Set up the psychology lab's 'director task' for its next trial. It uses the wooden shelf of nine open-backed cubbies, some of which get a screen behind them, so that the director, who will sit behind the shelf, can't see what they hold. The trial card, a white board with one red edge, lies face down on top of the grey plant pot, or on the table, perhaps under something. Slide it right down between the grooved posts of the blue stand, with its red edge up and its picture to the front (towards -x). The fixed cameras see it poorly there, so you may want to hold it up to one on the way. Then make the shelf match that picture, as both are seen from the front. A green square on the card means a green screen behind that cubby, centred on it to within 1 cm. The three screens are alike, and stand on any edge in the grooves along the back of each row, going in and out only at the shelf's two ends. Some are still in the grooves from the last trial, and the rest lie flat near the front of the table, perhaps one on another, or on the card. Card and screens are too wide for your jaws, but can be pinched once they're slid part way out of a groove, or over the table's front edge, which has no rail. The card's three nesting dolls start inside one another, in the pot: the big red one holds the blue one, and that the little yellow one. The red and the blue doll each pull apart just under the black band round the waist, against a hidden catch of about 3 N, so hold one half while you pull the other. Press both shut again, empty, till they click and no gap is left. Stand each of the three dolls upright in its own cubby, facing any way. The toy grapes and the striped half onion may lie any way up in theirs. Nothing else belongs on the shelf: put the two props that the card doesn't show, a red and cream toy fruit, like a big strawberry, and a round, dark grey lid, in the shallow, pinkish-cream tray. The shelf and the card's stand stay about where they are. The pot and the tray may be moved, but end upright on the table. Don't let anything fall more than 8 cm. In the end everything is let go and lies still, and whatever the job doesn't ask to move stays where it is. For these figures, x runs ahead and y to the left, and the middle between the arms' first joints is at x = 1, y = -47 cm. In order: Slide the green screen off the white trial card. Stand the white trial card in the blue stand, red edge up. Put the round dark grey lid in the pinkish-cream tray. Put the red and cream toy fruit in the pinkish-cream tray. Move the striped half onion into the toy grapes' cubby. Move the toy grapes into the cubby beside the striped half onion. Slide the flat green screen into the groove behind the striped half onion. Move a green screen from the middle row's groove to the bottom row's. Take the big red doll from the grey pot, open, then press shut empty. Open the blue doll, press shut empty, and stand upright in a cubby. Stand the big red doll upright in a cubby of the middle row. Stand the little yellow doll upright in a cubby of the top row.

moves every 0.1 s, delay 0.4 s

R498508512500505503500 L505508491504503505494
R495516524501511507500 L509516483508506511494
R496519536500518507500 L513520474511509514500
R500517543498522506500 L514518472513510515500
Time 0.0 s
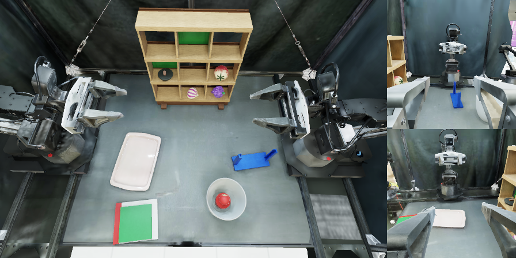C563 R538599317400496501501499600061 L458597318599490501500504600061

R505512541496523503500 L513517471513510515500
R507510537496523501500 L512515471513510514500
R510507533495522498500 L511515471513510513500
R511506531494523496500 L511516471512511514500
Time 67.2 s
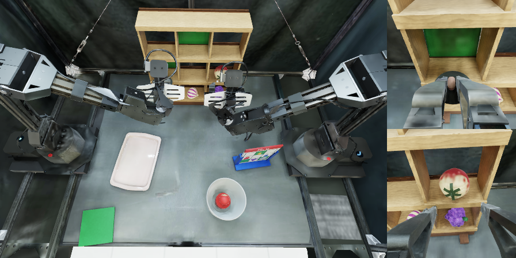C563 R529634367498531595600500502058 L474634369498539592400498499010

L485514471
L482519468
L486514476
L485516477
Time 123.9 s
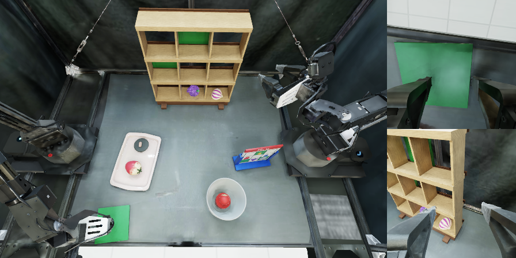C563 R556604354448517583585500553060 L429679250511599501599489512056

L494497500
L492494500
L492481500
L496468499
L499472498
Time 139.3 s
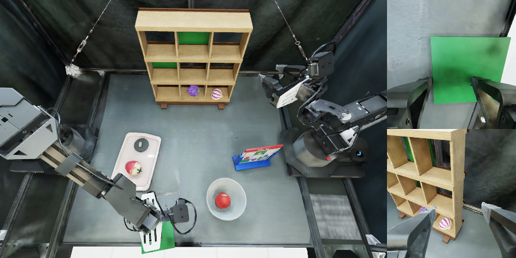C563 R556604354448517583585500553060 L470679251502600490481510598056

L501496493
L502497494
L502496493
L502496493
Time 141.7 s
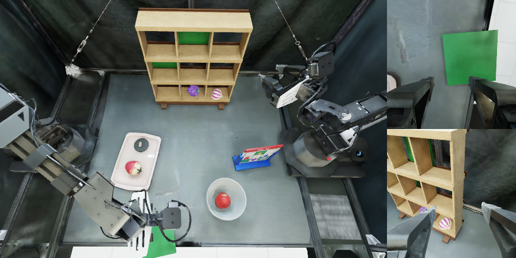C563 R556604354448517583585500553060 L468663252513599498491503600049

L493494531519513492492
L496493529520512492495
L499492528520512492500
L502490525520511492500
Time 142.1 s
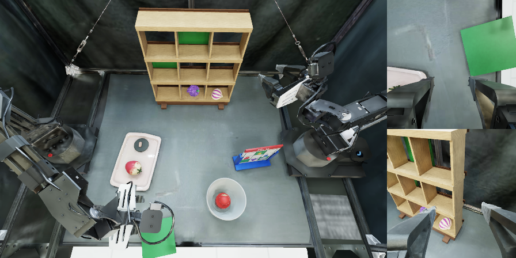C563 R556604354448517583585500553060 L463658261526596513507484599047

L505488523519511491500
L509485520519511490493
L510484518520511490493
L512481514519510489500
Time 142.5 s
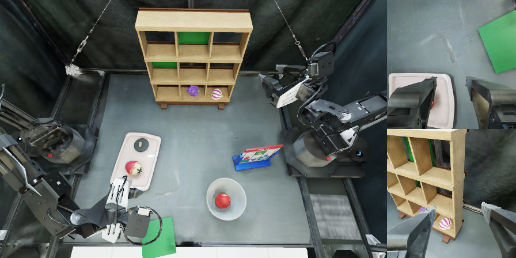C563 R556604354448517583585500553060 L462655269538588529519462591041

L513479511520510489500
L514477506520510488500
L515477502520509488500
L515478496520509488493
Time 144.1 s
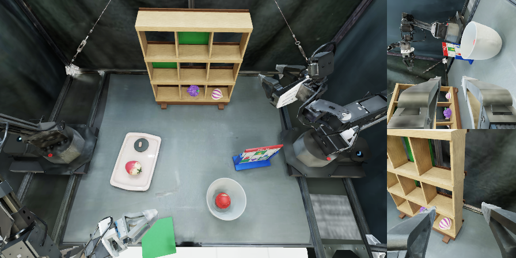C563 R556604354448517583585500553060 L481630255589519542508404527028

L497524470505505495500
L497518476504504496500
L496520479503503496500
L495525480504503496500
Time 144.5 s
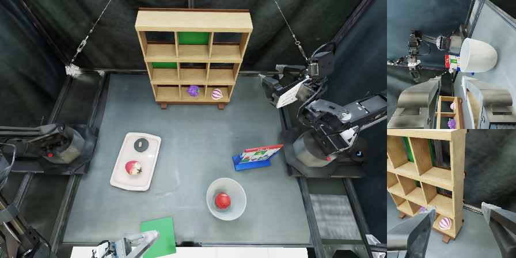C563 R556604354448517583585500553060 L481635244592510537503402519028

L494531478505504497500
L495523482503503497500
L494525486503502498500
L493528487503503498500
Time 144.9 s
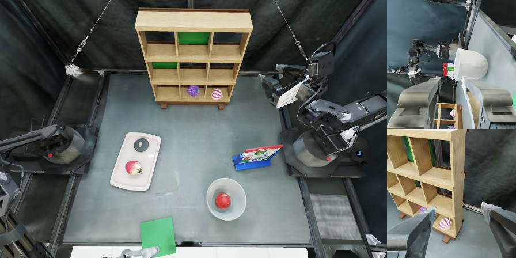C563 R556604354448517583585500553060 L480643235595505532501401513028

L491534487504503499500
L492526490503502499500
L492527489502502499500
L493528490502502498500
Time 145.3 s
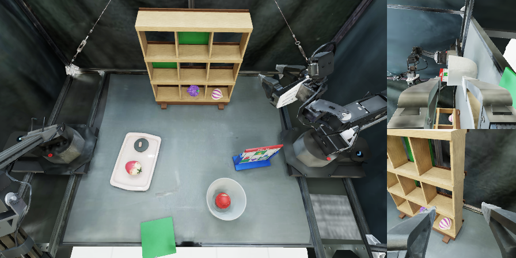C563 R556604354448517583585500553060 L478653229596503528500400509028

L492529490502502498500
L493524492502502498500
L495515495
L496510496501501499500
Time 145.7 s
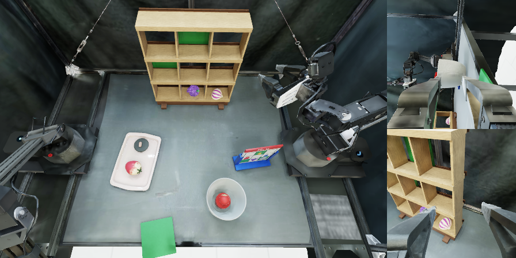C563 R556604354448517583585500553060 L476664224597502525501400505028

L497510497
L497510497
L497508497501501498500
L497507499
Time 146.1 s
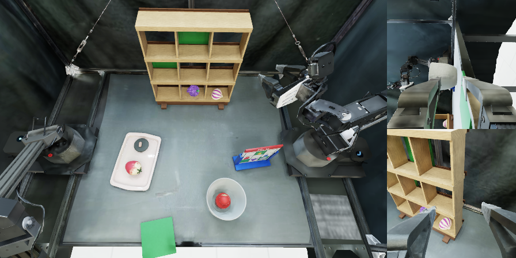C563 R556604354448517583585500553060 L474673221597501523501400502028

L497506499
L498506499
L498505499
L498503500500500499500
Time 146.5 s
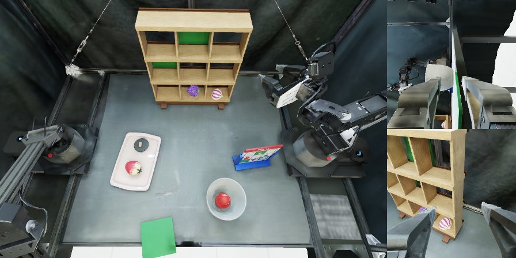C563 R556604354448517583585500553060 L473677220598501521501400500028

hold
hold
hold
L500499503
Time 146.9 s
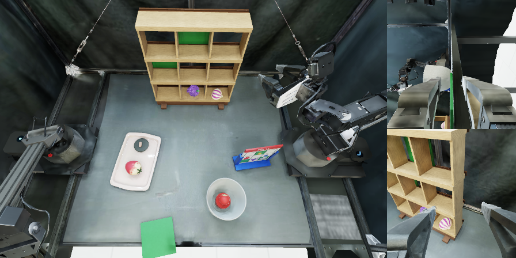C563 R556604354448517583585500553060 L472680219598501521501400500028

L500498501
hold
hold
hold
hold
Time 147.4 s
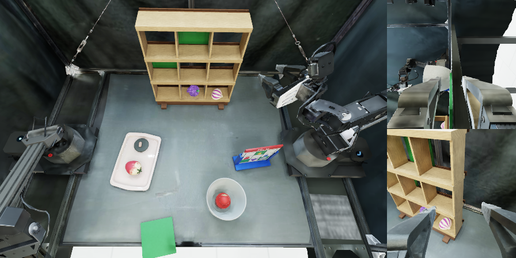C563 R556604354448517583585500553060 L472680219598500521501400500028

L498501507500498500500
L498501515500495500500
L497502519501494501500
L498500519501493501500
L499500517501494500500
L499497511500496500500
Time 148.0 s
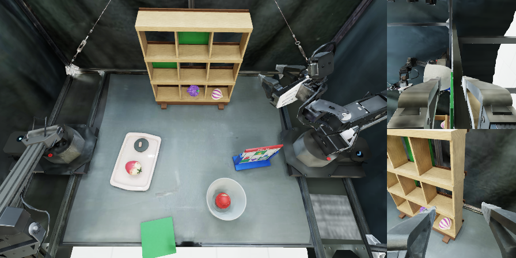C563 R556604354448517583585500553060 L472679220598500522500400500028

L501498511500496500500
L500499511500496501500
L500497512500495500500
L500498513500495500500
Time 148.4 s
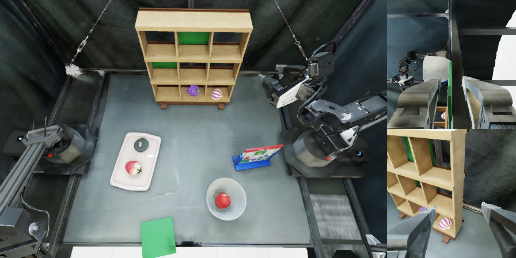C563 R556604354448517583585500553060 L470680224596500528500400500028

L501497512500495500500
L502498509500496501500
L503498508
L502497505499499500473
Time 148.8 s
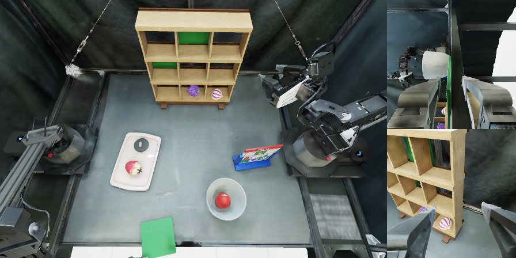C563 R556604354448517583585500553060 L470680227595499531500400499028

L503497504500499500473
L503497503500499500486
L503499503
L503499503
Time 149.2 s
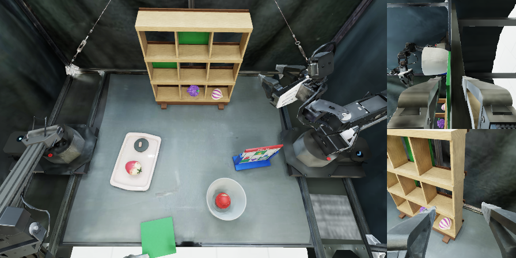C563 R556604354448517583585500553060 L469681229594500534500400500022

L502499503
L502499503
L501500502
hold
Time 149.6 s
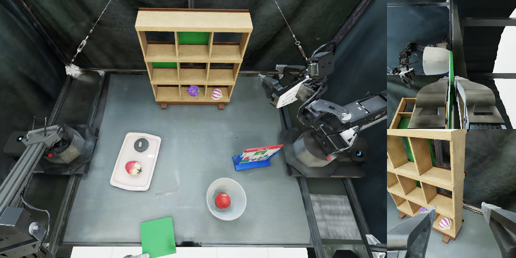C563 R556604354448517583585500553060 L469680229594499534499400500005

hold
hold
hold
R492501499496493498500 L500492499
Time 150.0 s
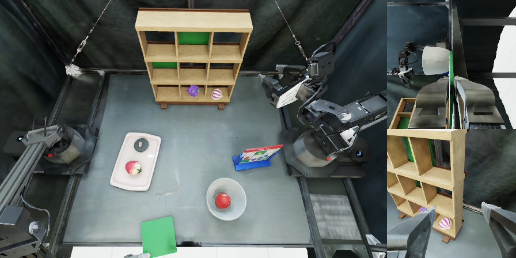C563 R556604354448517583585500553060 L470680229594500535500400500005

R485502499493486495500 L500484497
R482503499492483496487 L499470496
R481503497492483497487 L498458495
R484501496494487499492 L497464494
R485501495496488501500 L499465502495501500497
R484502494497487501500 L500465511492500500497
R483505494497486500500 L502461517489499500497
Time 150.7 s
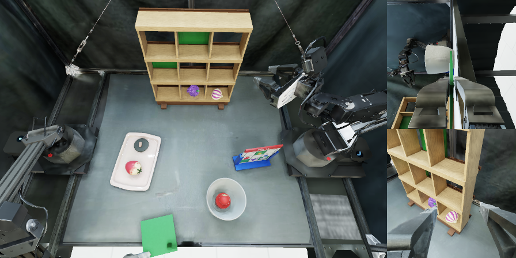C563 R552606353437527573575498566052 L470675230593500536501400499005

R489503497498491500500 L502472511493499499497
R489506496498491501493 L504478515492499501497
R485509495499488501493 L507480522490498504497
R483512496499486501500 L511477529487497505497
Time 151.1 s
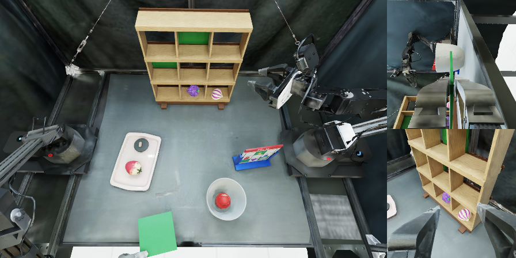C563 R546608351426531560563500578048 L471663233593503537502400505005

R484514497499485502494 L514480532486496507497
R483514496500484503494 L516487534487495508497
R486514496500485503500 L514491528489496508497
R487514495500485504493 L515494528488496509497
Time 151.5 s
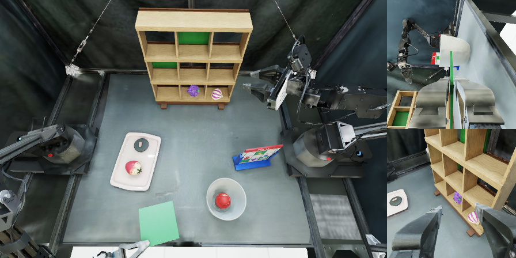C563 R541610350418531549552500586042 L473656241591511539505401516005

R487516493500484505494 L515496529488497510497
R490514494499487505500 L513497524490498508497
R492514493498486508500 L514498526489498508497
R492515490499485509500 L514499527487498509497
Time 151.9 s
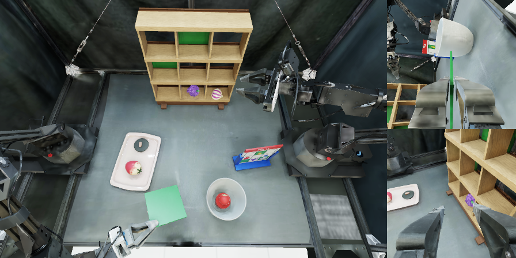C563 R536615348410529533534499594035 L479651253586527543513406532005

R494513493498488508500 L513498523489499507497
R494513491498490511500 L514497524488499506497
R494516489500490513500 L513498525486500507497
R496513492499493512500 L512497521488500506497
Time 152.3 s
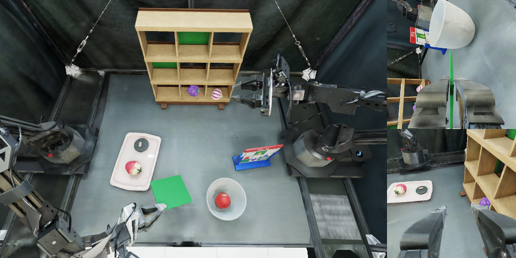C563 R532621346404524516516499599031 L483651264580543542521414547005

R499504498498498508500 L512495524487499504497
R501499502498501504500 L512495525486500503497
R502497503498502503500 L511494522487500502497
R502496504498502502500 L511492525487499500497
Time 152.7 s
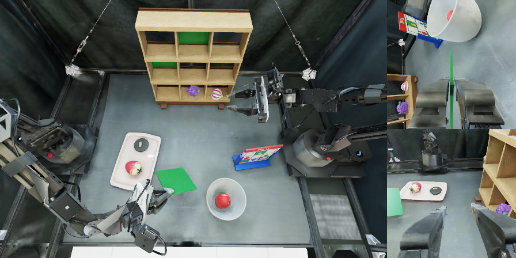C563 R529628341401514500500498600031 L488650275575556536526425561005

R502496504499502502500 L509491526486500499497
R502497504 L508491524488500498497
R501497502 L507490526487499497497
R501498501 L505490527486499496497
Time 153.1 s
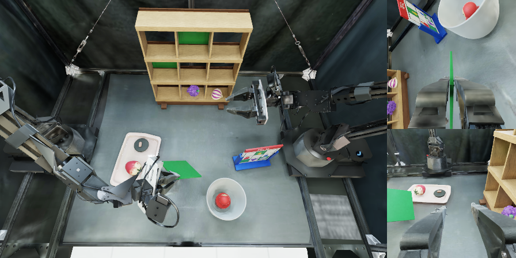C563 R528629340401511498498499600031 L492648286572564528526438574005

R500497501 L505491526488499496497
L505491528488498495497
L504491528487498494497
L503491524489499495497
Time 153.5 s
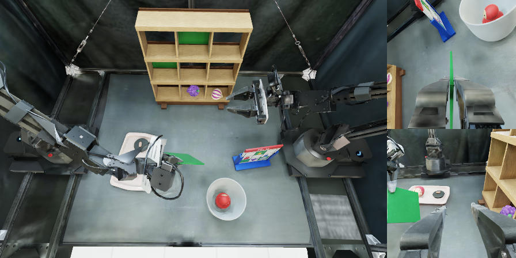C563 R529629341400510499499500600031 L494644297573566519521452585005

L504491526488498493497
L506489526487498492497
L506492521489498493497
L508488522489499492497
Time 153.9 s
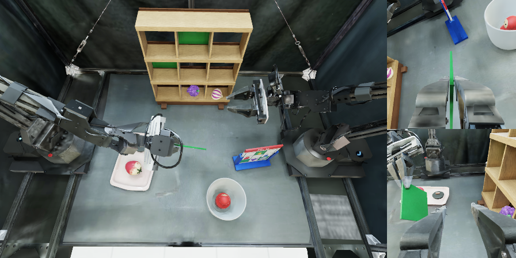C563 R529628341400509499499500600031 L494640309577563513513465593005

L510487523489500491497
L511486522490500492497
L513484523492500491497
L513482521493501491497
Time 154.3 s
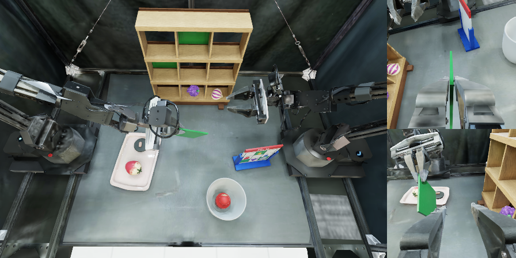C563 R529628341400509499499500600031 L495635320582556508505478597005

L515480520494501490497
L515480516495502491497
L514486508497502494497
L513490505498502495497
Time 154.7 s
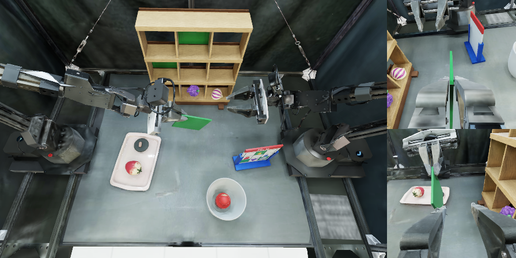C563 R529628341400509499499500600031 L497630329588548505500490599005

L513492504498502496497
L513492506498502496497
L513492506499502496497
L512493505499502497497
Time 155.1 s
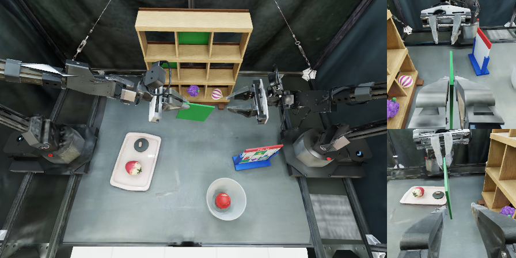C563 R529628341400509499499500600031 L498624336592540503499495600005

L512494503499502497497
L512495503499502497497
L512494502499502497497
L511495502
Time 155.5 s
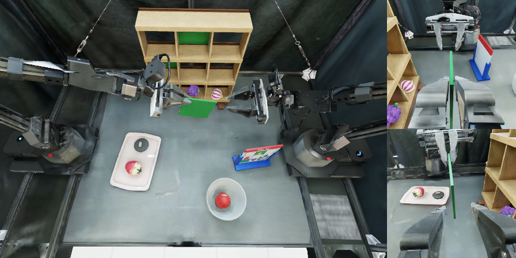C563 R529628341400509499499500600031 L500622339593536502499497600005

L510496499
L510499498
L509500497
L509499497
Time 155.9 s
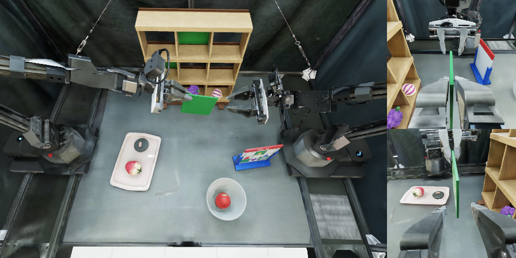C563 R529628341400509499499500600031 L500620341594533501499499600005

L509500497
L507499497
L504500498
L503499497
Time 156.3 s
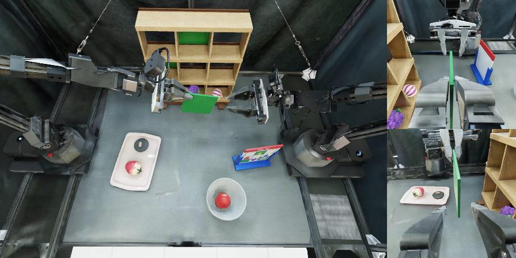C563 R529628341400509499499500600031 L501620342595532501499499600005

L502499498
L501500497
hold
hold
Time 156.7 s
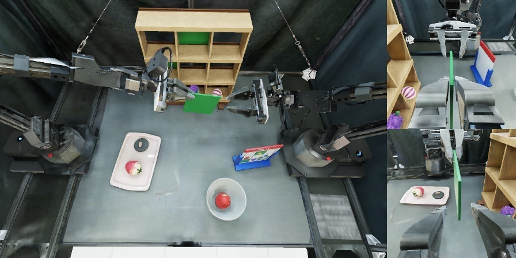C563 R529628341400509499499500600031 L503619342595532501499499600005

hold
hold
hold
R493502501
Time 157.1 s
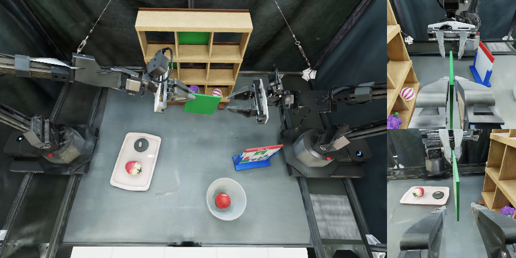C563 R529628341400509499499500600031 L503619341595532500500499600005

R486504501502500501500
R482506499
R482505497
R485503497
R491502498
R492503498
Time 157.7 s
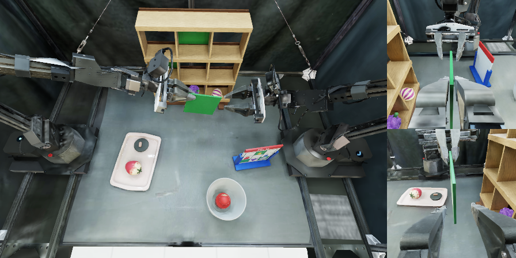C563 R526629343400508501500499600031 L503619341595532500500499600005

R492502499
R491503497
R491503498
R490503496
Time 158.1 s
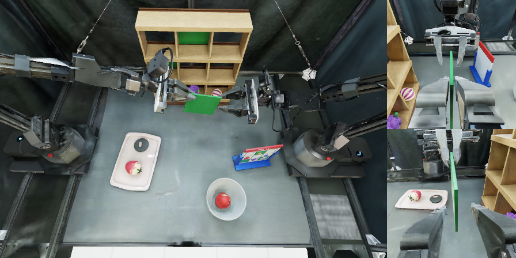C563 R522629342400508500500499600031 L503619341595532500500499600005

R493503497
R496502497
R499502498
R499502497501499499469
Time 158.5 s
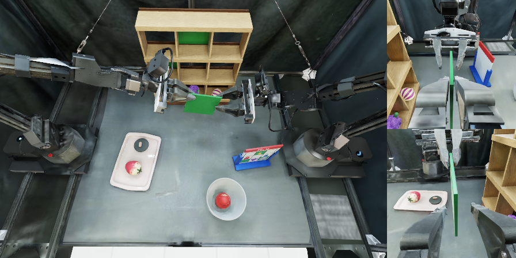C563 R520629343400508500500499600031 L503619341595532500500499600005

R499502497501499499469
R499501497501499500483
R499501498
hold
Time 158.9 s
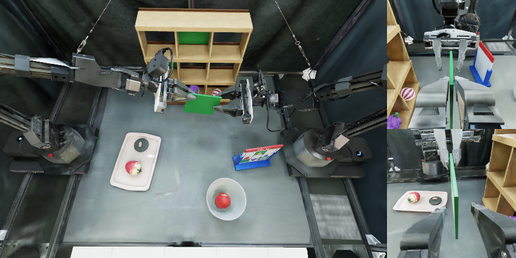C563 R518630343400508500500499600025 L503619341595532500500499600005

hold
hold
hold
hold
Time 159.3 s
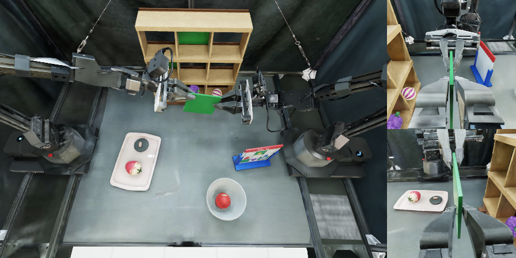C563 R518630342400508500500498600005 L503619342595532501500499600005

hold
hold
L500500499499500499524
L500500499499500499524
L500500499499500500517
L499502499
L499503500
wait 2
